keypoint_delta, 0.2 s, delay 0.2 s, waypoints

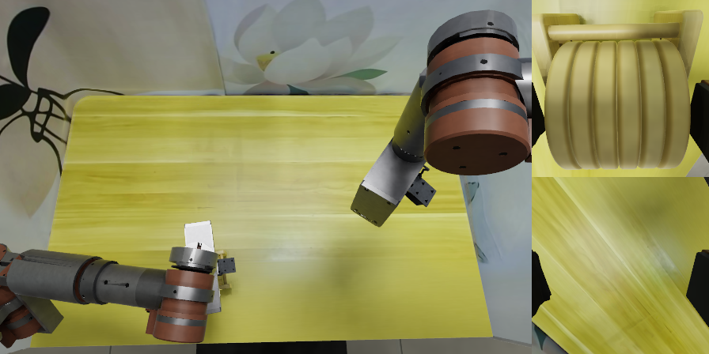R 189 473 132, 12 99 -11, -61 -1 -80, 72. L -98 687 27, -9 100 -2, 17 0 -99, 72. Camera 771, 3 95 31, 100 -3 0

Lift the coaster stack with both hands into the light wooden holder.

R500502501498500502499500501 L500478499498500505499500496
